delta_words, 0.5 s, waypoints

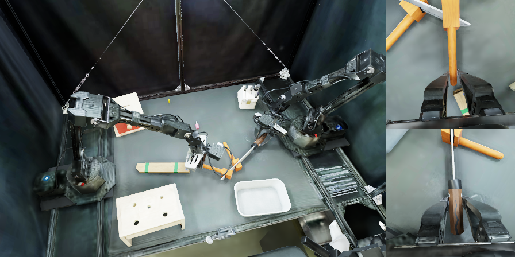R 285 874 600, -41 82 -41, -70 0 71, 24. L 29 866 480, 29 95 -9, -35 1 -94, 14. Camera 905, -1 79 61, 100 1 0

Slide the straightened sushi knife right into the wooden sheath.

R left 1 up 8 tipaway 0 close 16 L left 2 up 27 away 3 tipnear 3 tipright 3 close 14
